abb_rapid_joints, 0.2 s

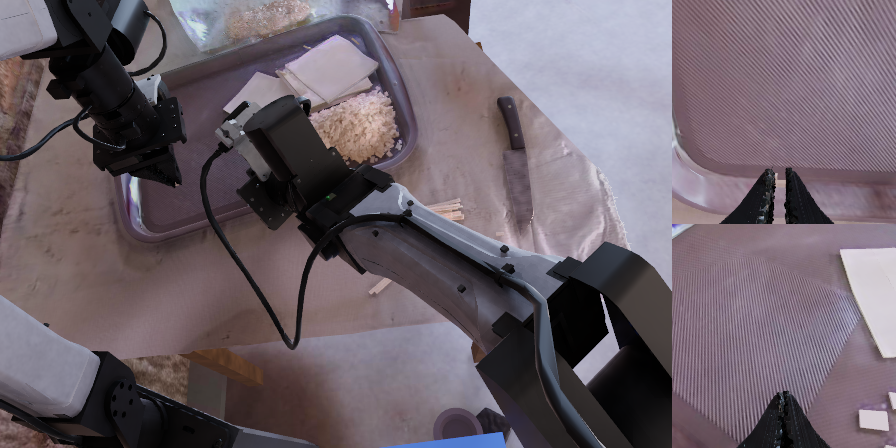R joints 60 152 121 -2 -7 -4, 329 305 25, 31 77 -55, 93 -38 -1, 2. L joints 17 101 71 -63 0 -21, 281 397 57, -7 -2 -100, 61 -80 -3, 8. Camera 75 2 536, 36 31 -88, 35 -92 -18
T_ROB_R: MoveAbsJ [60.3,152.3,121.2,-2.3,-6.7,-4.1], vmax, fine, tool0;
T_ROB_R: g_MoveTo 2.1;
T_ROB_L: MoveAbsJ [17.2,101.1,70.5,-63.4,-0.2,-20.7], vmax, fine, tool0;
T_ROB_L: g_MoveTo 8.4;

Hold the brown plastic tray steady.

T_ROB_R: MoveAbsJ [59.8,153.7,124.2,-1.2,-9.4,-5.3], vmax, fine, tool0;
T_ROB_R: g_MoveTo 1.5;
T_ROB_L: MoveAbsJ [20.6,102.7,66.8,-54.2,-0.1,-15.3], vmax, fine, tool0;
T_ROB_L: g_MoveTo 5.3;
